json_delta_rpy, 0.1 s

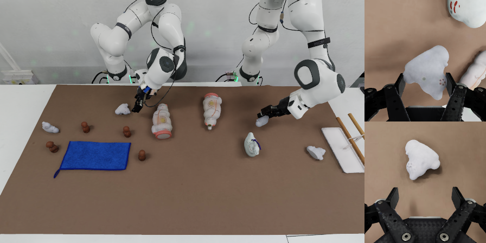R 318 -266 55, -10 -53 -84, -99 8 6, 85. L 418 381 85, -23 -48 -85, 24 -87 43, 66. Camera 1036 -40 875, -59 2 -80, 1 100 2

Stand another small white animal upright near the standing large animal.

{"right": {"rotation": {"roll": -0.1, "pitch": 0.0, "yaw": -0.1}}, "left": {"position": {"x": 4.8, "y": 4.5, "z": -1.4}, "rotation": {"roll": -1.9, "pitch": 3.1, "yaw": -1.5}, "grip": 0.29}}
